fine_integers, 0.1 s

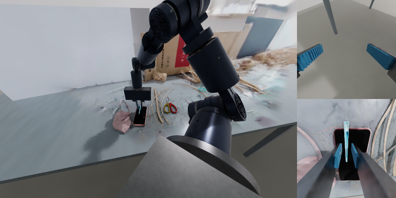R 459 -416 30, 0 -1 -100, -85 -53 0, 20. L 583 422 -271, 75 1 -67, 1 -100 0, 92. Base. Head -55 38. Camera 113 -63 486, 48 -63 -61, -81 -59 -2
45864,-41568,2991,27420,-15233,52,2021,58265,42201,-27122,-28630,-61,-12837,9165,0,0,0,-9579,6624

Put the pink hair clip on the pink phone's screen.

45743,-41341,3310,27458,-15253,-53,1966,58266,42202,-27131,-28635,-54,-12830,9165,0,0,0,-9574,6618
